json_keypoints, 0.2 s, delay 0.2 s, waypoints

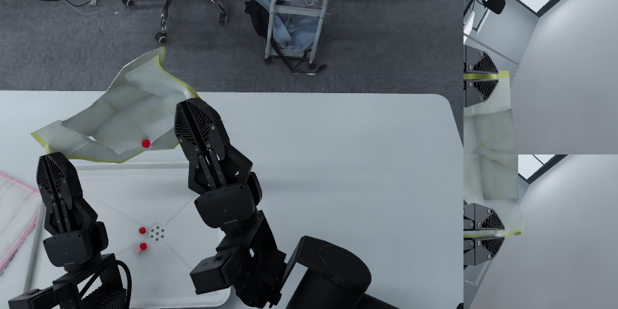R 441 47 368, 74 40 55, 11 -87 49, 10. L 419 271 255, 81 26 52, 3 -91 41, 9. Camera 152 -3 784, 47 0 -88, 0 -100 0
{"right": {"points": [352.8, -0.3, 301.9, 439.7, 60.1, 360.3, 442.9, 34.3, 374.8]}, "left": {"points": [321.3, 239.6, 191.6, 419.0, 257.9, 260.4, 418.1, 284.1, 248.7]}}

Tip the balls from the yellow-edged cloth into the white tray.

{"right": {"points": [349.7, -0.2, 286.5, 437.0, 49.5, 352.9, 439.2, 31.2, 360.7]}, "left": {"points": [317.1, 251.1, 201.9, 415.0, 267.1, 270.2, 414.1, 286.1, 264.1]}}
